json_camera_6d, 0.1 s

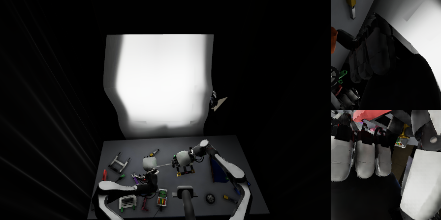R 136 400 1142, 7 85 52, 98 -15 12, 15, tips 32 94 73, 33 53 78, 25 75 10, 40 75 -2, 55 74 -18. L -88 420 1156, 52 30 80, -22 -86 46, 19, tips 35 -96 68, 35 -50 70, 16 -73 11, 30 -72 -4, 44 -72 -18. Camera 1193, -2 -71 -71
{"right": {"position": [0.136, 0.400, 1.142], "rotation": [-0.179, -0.501, 0.847, 0.981, -0.152, 0.117], "gripper": 0.015, "thumb": [0.032, 0.094, 0.073], "index": [0.033, 0.053, 0.078], "middle": [0.025, 0.075, 0.010], "ring": [0.040, 0.075, -0.002], "little": [0.055, 0.074, -0.018]}, "left": {"position": [-0.088, 0.420, 1.156], "rotation": [-0.826, 0.416, 0.380, -0.220, -0.859, 0.462], "gripper": 0.019, "thumb": [0.035, -0.096, 0.068], "index": [0.035, -0.050, 0.070], "middle": [0.016, -0.073, 0.011], "ring": [0.030, -0.072, -0.004], "little": [0.044, -0.072, -0.018]}}

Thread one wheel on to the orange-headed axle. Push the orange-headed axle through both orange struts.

{"right": {"position": [0.136, 0.400, 1.142], "rotation": [-0.181, -0.500, 0.847, 0.981, -0.154, 0.119], "gripper": 0.000, "thumb": [0.032, 0.095, 0.073], "index": [0.033, 0.053, 0.078], "middle": [0.025, 0.075, 0.010], "ring": [0.040, 0.075, -0.002], "little": [0.055, 0.074, -0.017]}, "left": {"position": [-0.079, 0.420, 1.158], "rotation": [-0.819, 0.421, 0.391, -0.224, -0.861, 0.456], "gripper": 0.000, "thumb": [0.035, -0.096, 0.068], "index": [0.035, -0.050, 0.070], "middle": [0.016, -0.073, 0.011], "ring": [0.030, -0.072, -0.004], "little": [0.044, -0.072, -0.018]}}
